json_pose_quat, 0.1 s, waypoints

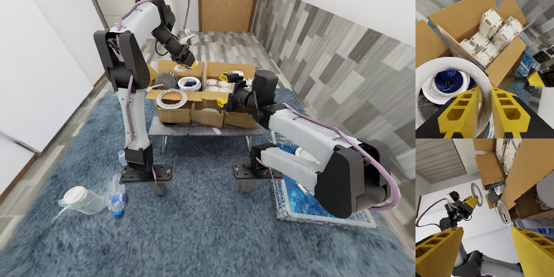R 255 -79 477, 72 68 -14, -26 8 -96, 78. L 400 43 500, 9 -63 -77, -78 -52 34, 17. Camera -248 -3 799, 61 -3 -79, -3 -100 2
{"right": {"position": [0.255, -0.079, 0.477], "rotation": [0.630, -0.653, 0.377, -0.187], "gripper": 0.078}, "left": {"position": [0.400, 0.043, 0.500], "rotation": [0.285, 0.853, -0.397, 0.185], "gripper": 0.017}}

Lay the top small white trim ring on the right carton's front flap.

{"right": {"rotation": [0.632, -0.653, 0.374, -0.187]}, "left": {"position": [0.370, 0.033, 0.534], "rotation": [0.403, 0.862, -0.273, 0.144], "gripper": 0.009}}
